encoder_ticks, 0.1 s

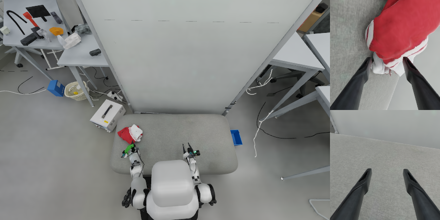R joints 0 -3 0 5 0 9 1, 321 -151 116, 97 16 -21, 17 -98 3, 41. L joints -46 15 7 77 -101 7 -1, 376 304 49, 72 24 -66, 62 21 76, 41. Camera 72 14 1241, 46 -1 -89, -6 -100 -2
2046,2019,2043,2100,2044,2147,2064,41,1527,2221,2130,2924,898,2124,2042,41

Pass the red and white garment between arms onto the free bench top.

2046,2019,2043,2100,2044,2147,2064,41,1527,2223,2128,2923,897,2124,2043,36
